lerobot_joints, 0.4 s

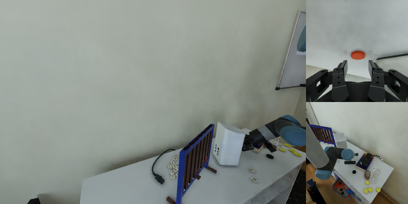R joints -231 -42 124 -166 -45 -278, 524 -161 37, 50 50 -71, -70 71 0, 41. Camera 111 525 503, 90 -34 -28, -36 -93 0
{"j1.pos": -231.1, "j2.pos": -42.0, "j3.pos": 123.7, "j4.pos": -165.9, "j5.pos": -45.1, "j6.pos": -278.3, "grip.pos": 49}

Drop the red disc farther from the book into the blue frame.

{"j1.pos": -229.8, "j2.pos": -39.1, "j3.pos": 122.5, "j4.pos": -168.9, "j5.pos": -45.0, "j6.pos": -276.5, "grip.pos": 49}
